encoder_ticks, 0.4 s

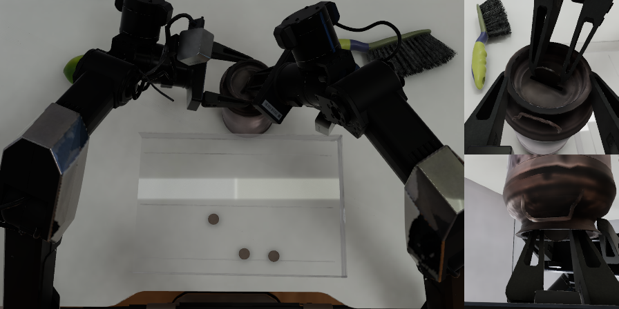R joints 32 125 -120 47 15 158, 401 -25 154, 33 54 -78, -86 51 0, 23. L joints -23 131 -107 16 -67 41, 406 -7 151, -10 -96 -26, -99 10 0, 67. Camera 103 1 876, 25 1 -97, 0 -100 -1
2416,3467,682,2587,2224,3845,23,1791,3544,834,2226,1281,2510,67

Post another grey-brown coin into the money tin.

2417,3466,686,2584,2224,3845,15,1791,3544,834,2226,1281,2510,60
